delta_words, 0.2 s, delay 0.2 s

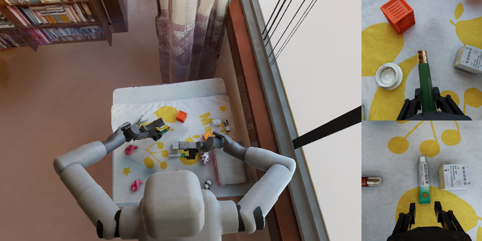R 27 1230 295, -57 82 -2, -6 -2 100, 33. L -136 1211 415, 50 82 28, 49 0 -87, 23. Camera 1282, 0 92 38, 100 0 0

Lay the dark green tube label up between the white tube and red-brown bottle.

R right 0 tipaway 0 open 1 L right 1 up 18 near 10 tipaway 11 cw 5 tipleft 1 close 23
